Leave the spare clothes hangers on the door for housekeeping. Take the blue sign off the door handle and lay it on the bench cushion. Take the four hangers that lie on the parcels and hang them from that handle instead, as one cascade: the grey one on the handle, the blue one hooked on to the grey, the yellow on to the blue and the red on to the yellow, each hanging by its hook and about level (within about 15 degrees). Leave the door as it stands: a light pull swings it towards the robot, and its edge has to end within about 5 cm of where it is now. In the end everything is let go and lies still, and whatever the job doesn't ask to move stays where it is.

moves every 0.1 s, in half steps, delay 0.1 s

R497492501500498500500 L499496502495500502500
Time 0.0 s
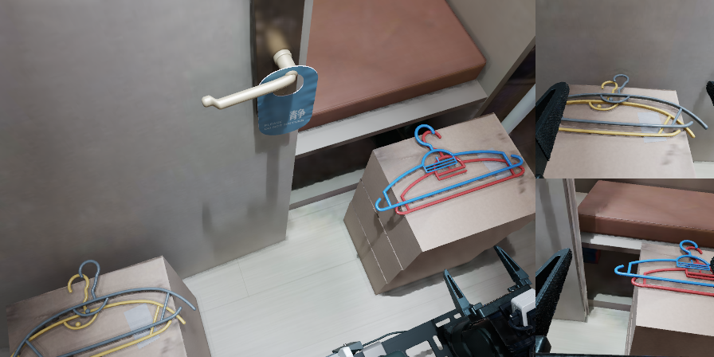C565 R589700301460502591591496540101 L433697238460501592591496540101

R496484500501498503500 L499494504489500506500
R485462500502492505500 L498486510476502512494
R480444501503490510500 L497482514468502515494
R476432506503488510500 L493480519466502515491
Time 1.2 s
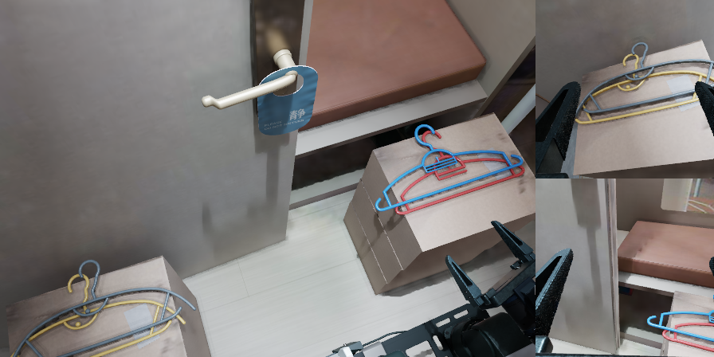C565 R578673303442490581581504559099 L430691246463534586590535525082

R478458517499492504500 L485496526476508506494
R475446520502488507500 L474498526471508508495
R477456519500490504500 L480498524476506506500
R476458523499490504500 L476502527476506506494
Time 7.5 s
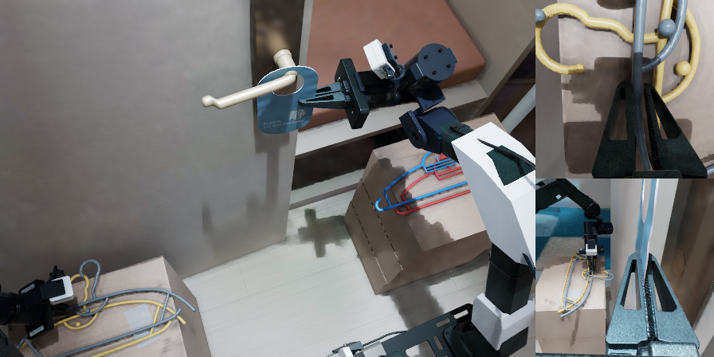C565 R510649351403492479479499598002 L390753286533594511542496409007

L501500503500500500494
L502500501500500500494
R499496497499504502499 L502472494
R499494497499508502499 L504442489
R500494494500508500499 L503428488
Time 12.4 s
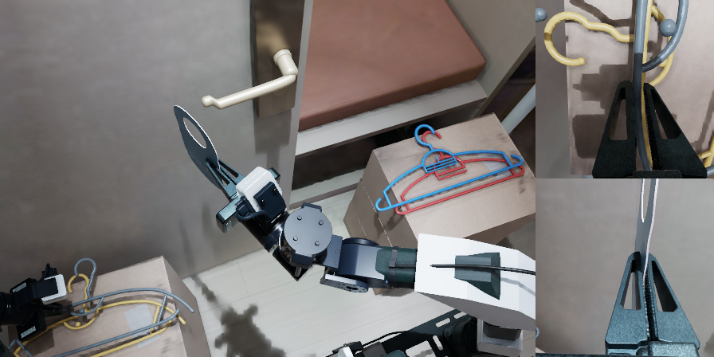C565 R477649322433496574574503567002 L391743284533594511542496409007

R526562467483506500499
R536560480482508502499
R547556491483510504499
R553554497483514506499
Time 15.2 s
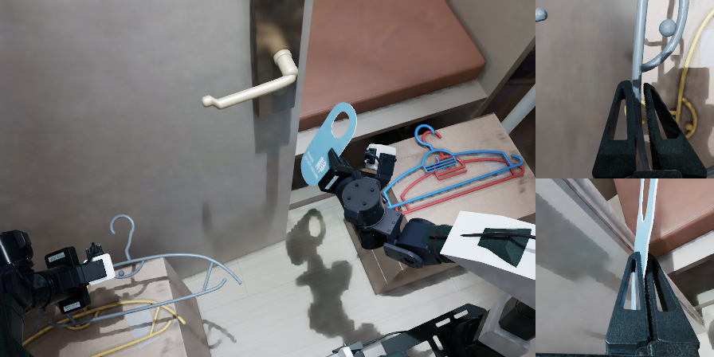C565 R529693353476530592584554505002 L418716300525587542534533412007

R525522546493512508499 L539460520517504507494
R519524549493510508499 L538462517517502507494
R518528559489512513499 L548458521519502506494
R527534573488516515499 L561446524524506505494
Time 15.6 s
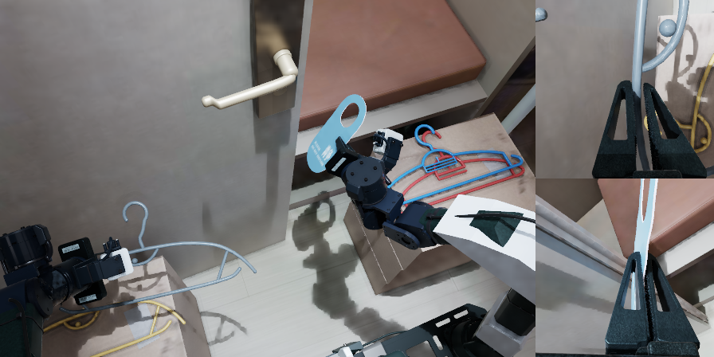C565 R535698364481535592579561494002 L428708304522582552531545416007

R519526550490510509499 L540458518517504505494
R514528551492508510499 L539460516516504504494
R511532560490510513499 L546458518517502505494
R514534574489514517499 L561448524524504505494
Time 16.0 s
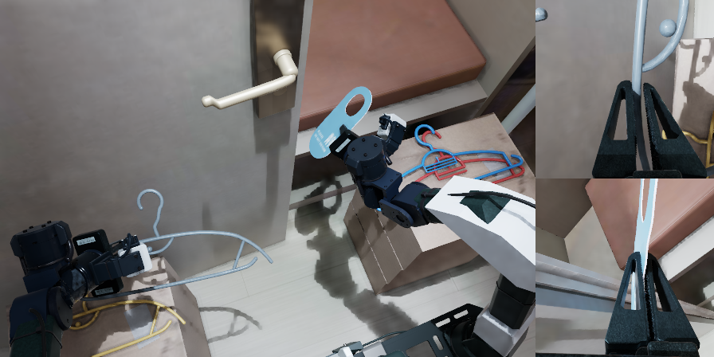C565 R538702374483539591573566485002 L436701308520577560528555421007

R510530551492508510499 L543460517517504505494
R508532550492508510499 L542460514517504505494
R502536559490508515499 L549456517520502504494
R503538574490510520499 L565446521525506503494
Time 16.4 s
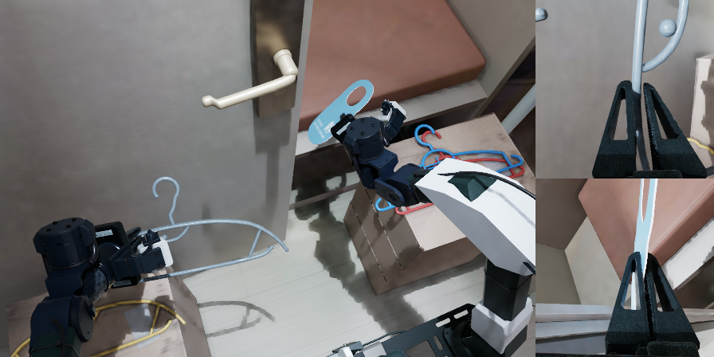C565 R538707384484542589566572477002 L444693311519570569525564428007

R503536551491508512499 L544460513518504503494
R502540548492508510499 L542462513516502502494
R495540556491506516499 L550458515520502504494
R493542571492508520499 L565446520525506503494
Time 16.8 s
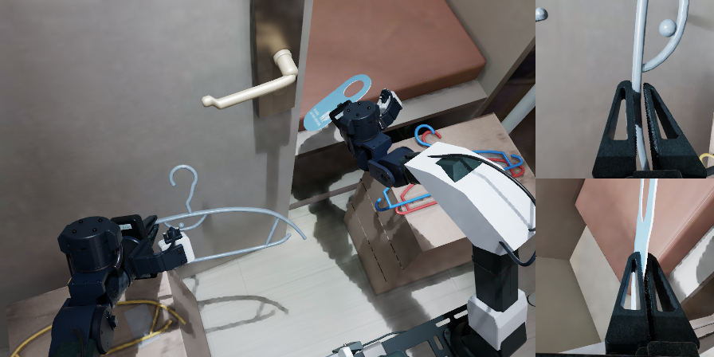C565 R538713393484546588559576471002 L451687314517563576523572435007

R500540548493506512499 L545460511516504502494
R497544546493506512499 L543462511516504502494
R491544555493506519499 L549454517521502502494
R491546567494508521499 L565442520527504502494
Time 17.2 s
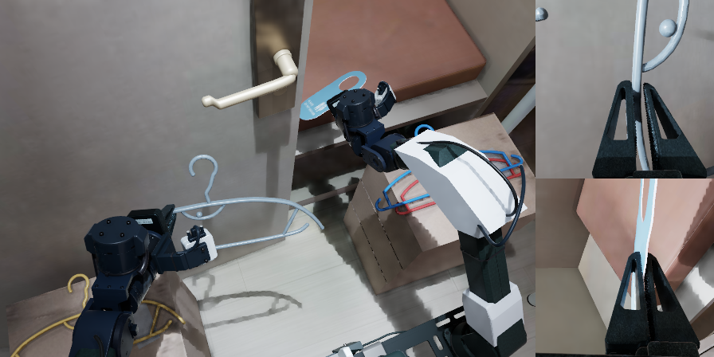C565 R536719403482548586549580466002 L460680317517555582520579442007

R499544545493506512499 L546458514519504501494
R498548542493504512499 L546458514517504500494
R495550550494506519499 L548452519521502502494
R494552564496508522499 L566442524527504502494
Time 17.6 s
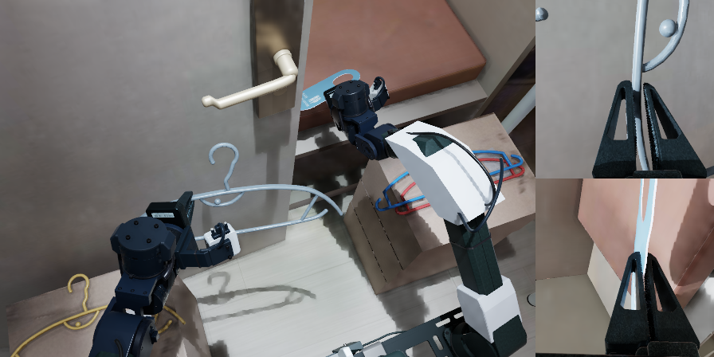C565 R534726413479548585536585461002 L470671320517543589517588455007

R498548542495504513499 L545464516517502500494
R502552539495504513499 L545466518517504500494
R500554548496506520499 L548456526521502502494
R502558561497508523499 L562446529525502501494
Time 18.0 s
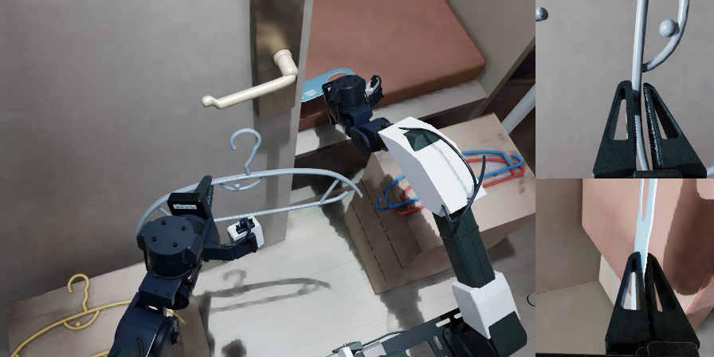C565 R533734420477548585527587458002 L476665323517533593515592464007

R505552541497506514499 L544464520517502500494
R504548527495504507499 L542466523517502500494
R500538526497504507499 L546456531522500500494
R497530535501502509499 L558446538526500500494
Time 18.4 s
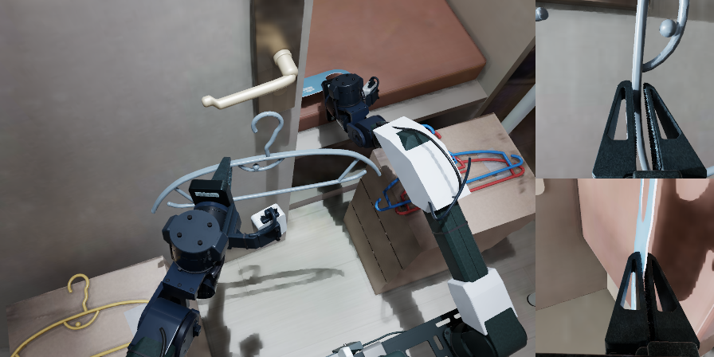C565 R533742428476548585517588455002 L484657328516522596514596476007

R501526524498502506499 L540466524517502500494
R501532520 L538470530517500500494
R498532521 L540460540522498500494
R494530526 L551448546527498498494
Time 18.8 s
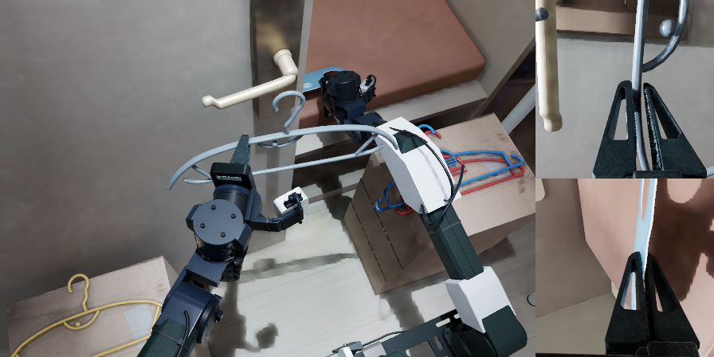C565 R532745433475546585514589456002 L492648335515507599513599491007

R500526517 L537470532518500498494
R503520508499500502516 L520490514507500498494
R506512502499500502516 L507498503
R506504502499500502512 L503492497
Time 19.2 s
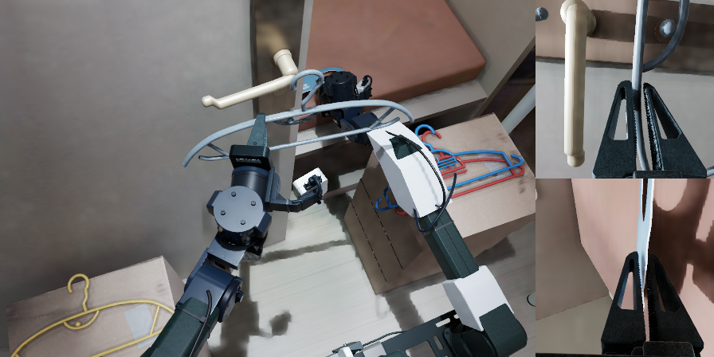C565 R531749435475547585514588455015 L497646340514501599513599498007

R503500503 L503492497
R503500503 L503492497
L503492497
L503492497
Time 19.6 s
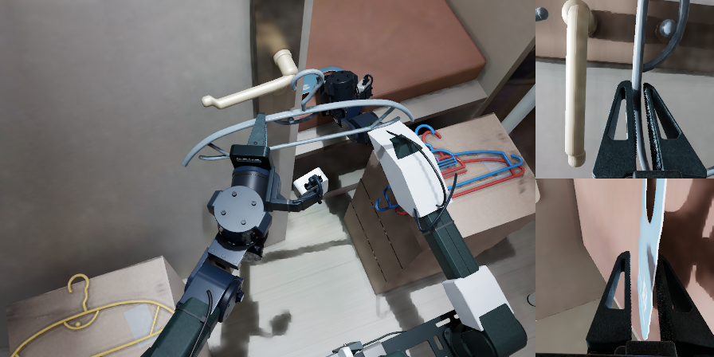C565 R531748435475547585514588455017 L497646340514500599513599498007

R506506485 L501494498
R510510470 L501496498
R514506460
R510490463
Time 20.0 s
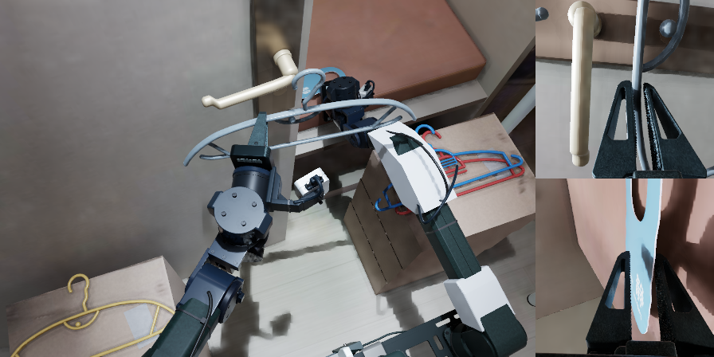C565 R533752431475548584514588455017 L497645339514500599513599499007

R507482471
R503484475
R502490479
R501494481
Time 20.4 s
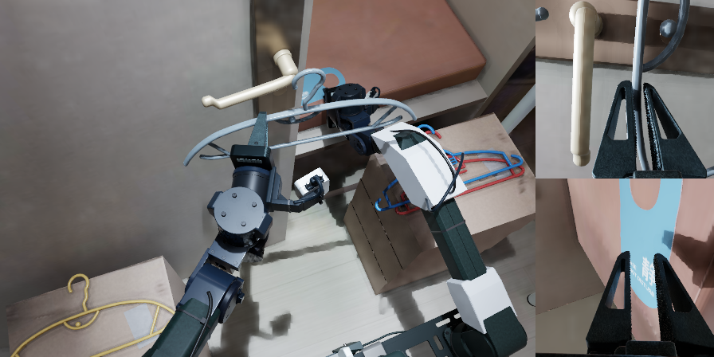C565 R535750426475547584513588455017 L497645339514499599514599499007

R501496481
R500496483
R500496483
R499494487
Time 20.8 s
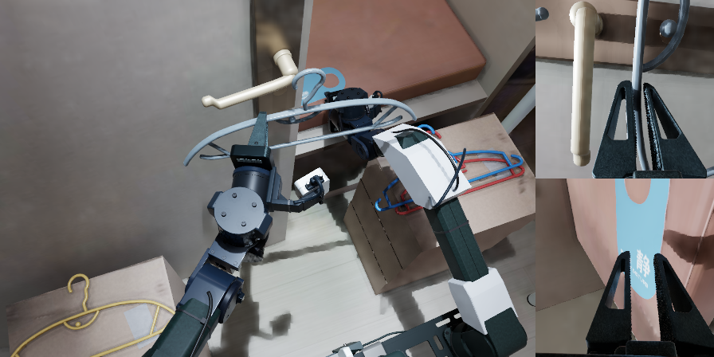C565 R536750423474547584514588455017 L497645339514499599514599499007

R498496493
R495496496
R496498499
R496498499
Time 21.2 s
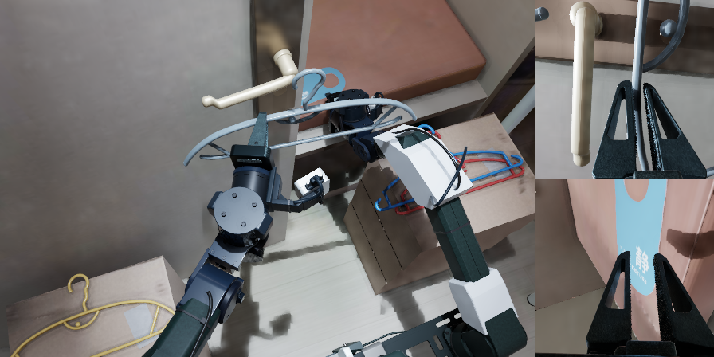C565 R536749422474547584514588455017 L497645339514499599514599499007

R496498499
R496498499
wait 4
R509500493495500496500 L493500529500502500494
R517496485491500494500 L483500558503504499494
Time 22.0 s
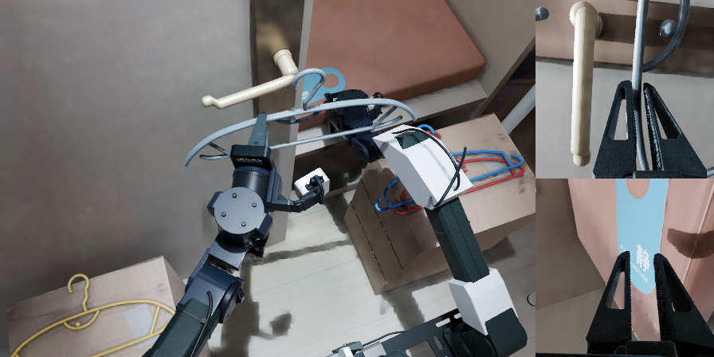C565 R536749422475548584514588454017 L498644340516499599514599499007

R515494489493500495500 L481506553
R530488478484498491500 L481518542
R552490462474498485500 L489512534
R565480455470498484500 L483514521
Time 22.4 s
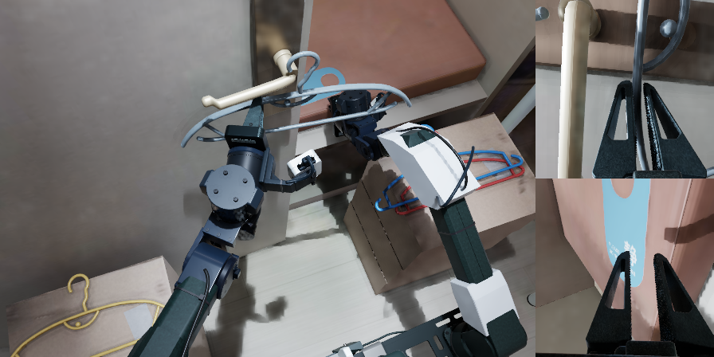C565 R541750416478559577520580444017 L495645348516498599514599500007

R563472454472496484500 L477522510
R545478468481498488500 L484524502
R544484466481498488500 L487526499
R550488455475496486500 L488524497
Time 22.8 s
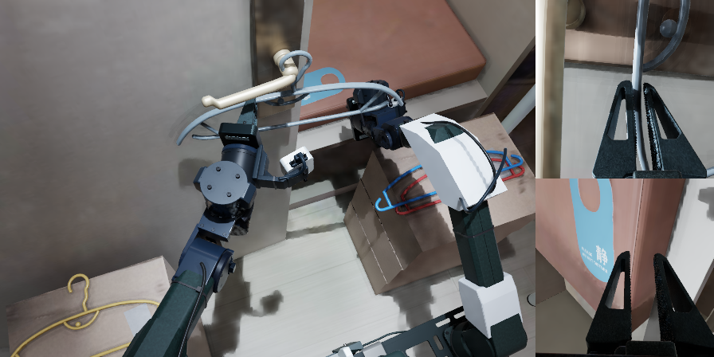C565 R550746409482571568527570434017 L493648349516498599514599500007

R546492460478498489500 L489522500
R549484463480498490500 L490528503
R553486454475496488500 L491536501
R548490461478498489500 L493534502
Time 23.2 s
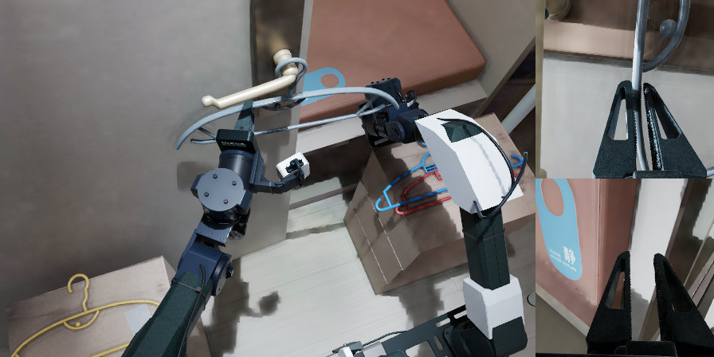C565 R560746399489585552536552423017 L492652349516497599514599501007

R546486465480498490500 L493520502497500501515
R550486455477496487500 L495506502498500499515
R545488462480498490500 L495502502500500500512
R547484463480498490500 L495504502
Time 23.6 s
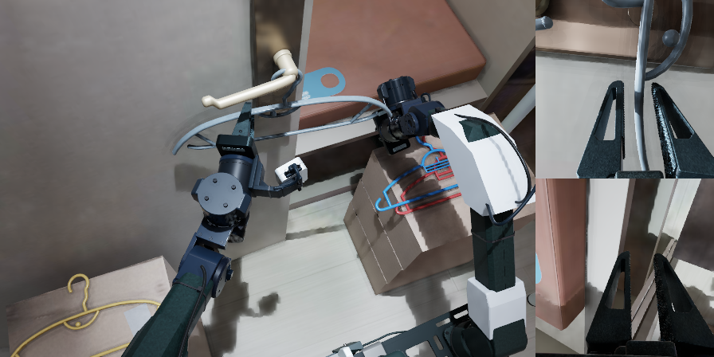C565 R569744391495592539541538417017 L491654349516498599514599500020

R552486456475498486500 L495504502
R546488465479498487500 L495506502
R546486466481498488500 L496504490
R547488463478498489500 L495504481
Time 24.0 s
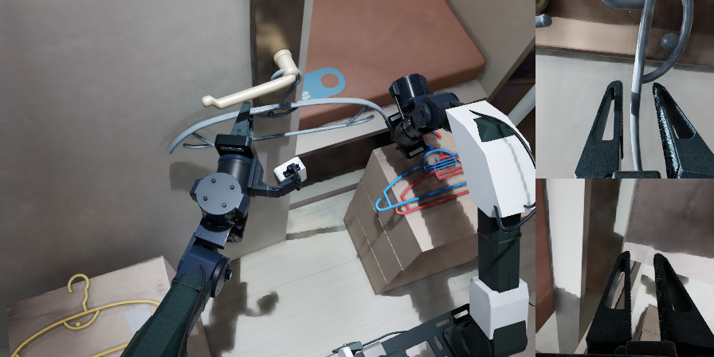C565 R577742382502597525545521414017 L491655349516498599514599500021

R544488464478498489500 L496498477
R529492481490500494500 L500496485
R521494485491500494500 L498496478
R522494483490498494500 L498500471
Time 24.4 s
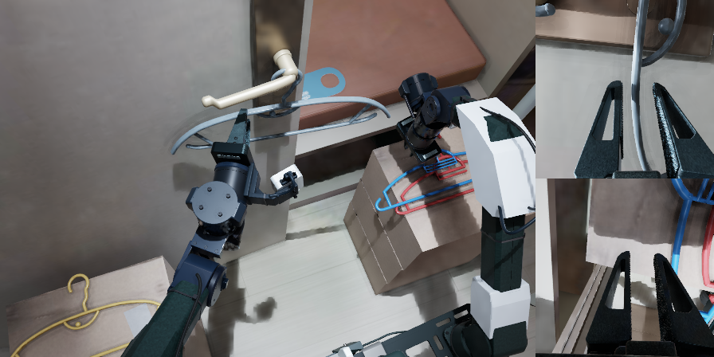C565 R583741377507599515547510412017 L489655345516498599514599500021

R524494482489498496500 L499498470
R520494487491500496500 L500494474
R518496488493500497500 L500498478
R514496491494500498500 L501500481
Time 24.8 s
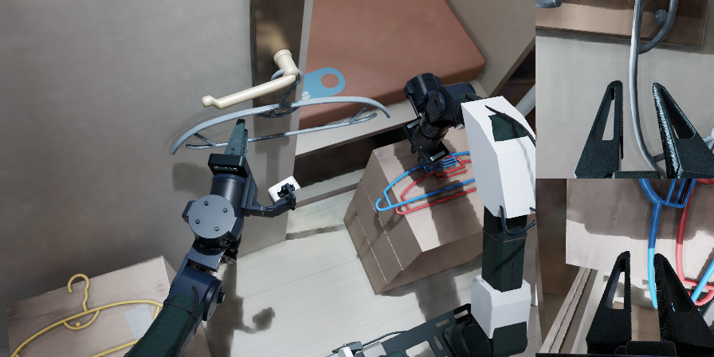C565 R587739374510599510548504412017 L489655341516498599514599500021

R515498489493500497500 L501500481
R515498489493500495500 L501498481
R514498493495498496500 L501496481
R509498495 L503498488
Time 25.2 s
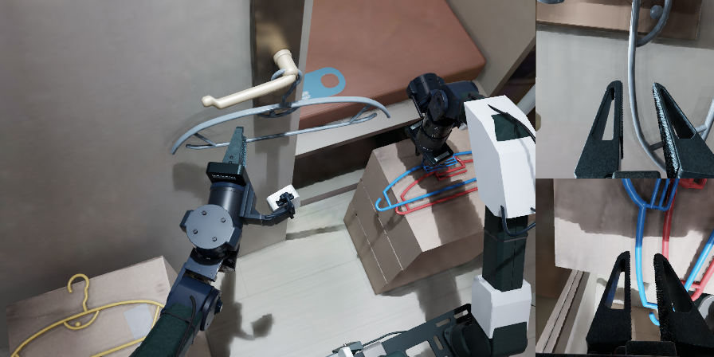C565 R589739372512599506548499412017 L488655338516498599514599499021

R505500498 L504498495
R504500500
R504500500
R504500500
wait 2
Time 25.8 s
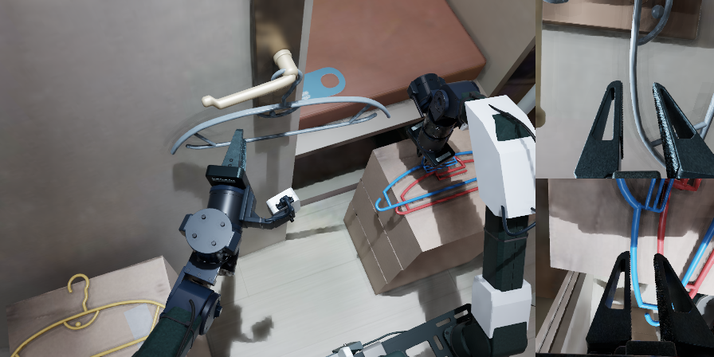C565 R589739372513599505548499412017 L488655337516498599514599500021

hold
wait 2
R499514502
R501530503500502500500
R503556503
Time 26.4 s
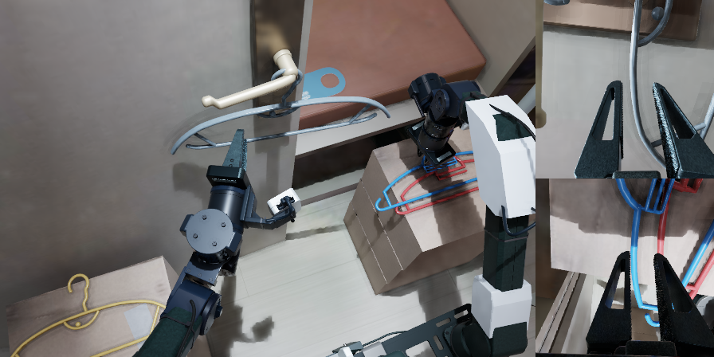C565 R589739372513599506548499412017 L489655337516498599514599500021

R504576501496504499500
R503564499
R501550496
R501542498
